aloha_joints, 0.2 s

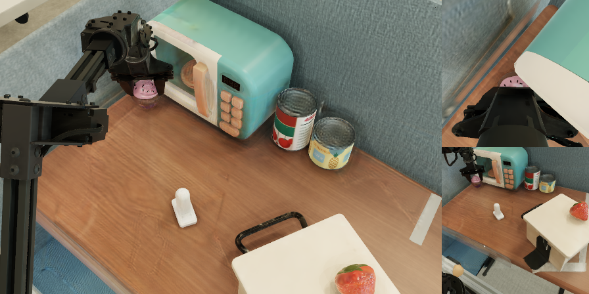R joints 34 44 -28 3 55 -12, 405 281 44, 19 17 -97, 68 -73 0, 37. Camera 60 -192 600, 47 41 -78, 66 -75 0
[0.599, 0.775, -0.497, 0.047, 0.967, -0.208, 0.78]

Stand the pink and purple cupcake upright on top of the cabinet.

[0.593, 0.745, -0.510, 0.043, 1.010, -0.199, 0.00]
